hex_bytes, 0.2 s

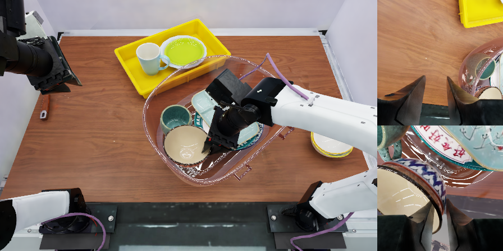R 49 608 283, -35 93 13, 89 37 -28, 15. L -285 459 388, 6 82 57, 91 -28 32, 29. Camera 722, -1 86 51, 100 1 0

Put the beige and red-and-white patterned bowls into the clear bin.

7FD7FC7FD80280780AFFF800800800800800800ACE
